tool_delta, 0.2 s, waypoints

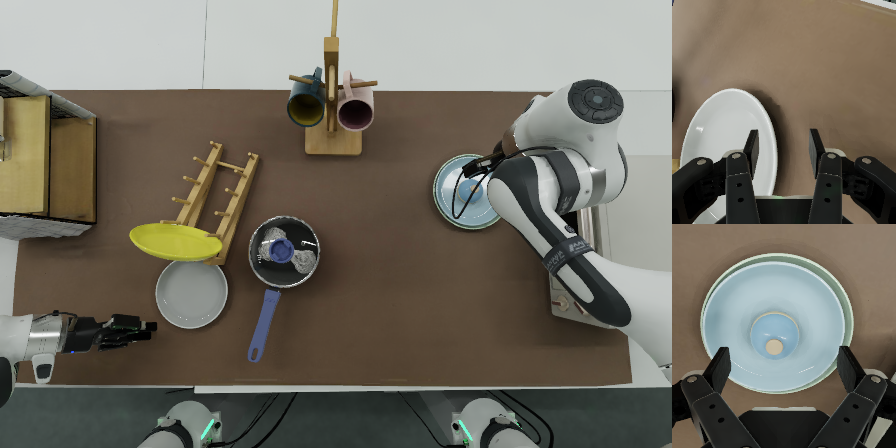R 358 754 213, 4 100 1, 97 -4 25, 88. L -454 825 -170, 73 68 -9, -60 58 -55, 44. Camera 879, 0 99 11, 100 0 0

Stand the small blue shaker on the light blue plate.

R512497506504498497500 L516492484503503502541
